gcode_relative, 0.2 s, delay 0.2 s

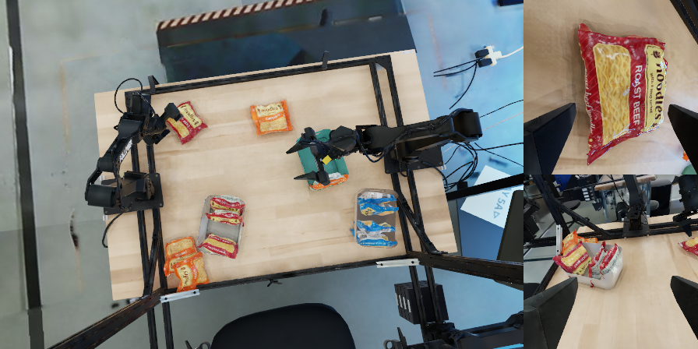R -18 -54 252, -16 91 -37, 98 10 -18, 79. L 224 324 53, 24 -47 -85, 43 -73 53, 79. Camera -209 74 1448, 15 -2 -99, -15 -99 0

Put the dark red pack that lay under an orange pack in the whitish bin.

T1 G91 G1 X0.0 Y0.0 Z0.0 A0.0 B0.0 C0.0 S79.7
T2 G91 G1 X-0.6 Y0.7 Z-4.1 A0.0 B0.0 C0.0 S79.3
